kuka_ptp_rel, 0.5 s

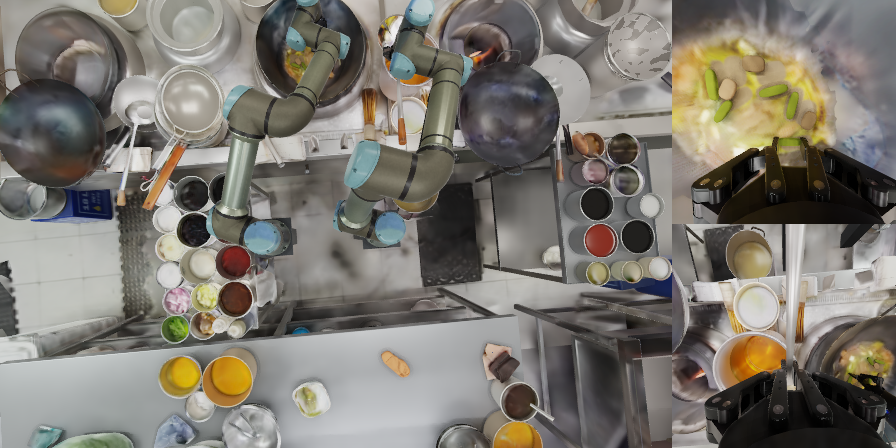R joints 70 -77 95 -117 -89 -15, 615 -306 262, 14 -3 -99, 8 100 -1, 11. L joints 66 -29 49 -116 -98 88, 825 -41 40, 3 -16 -99, 93 -36 9, 37. Camera -14 -1 1349, 4 -3 -100, -8 -100 3

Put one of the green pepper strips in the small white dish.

R: GRIP(0.0)
L: PTP_REL {A1 -0.18, A2 -4.15, A3 1.32, A4 3.22, A5 1.93, A6 -2.96}
L: GRIP(36.3)
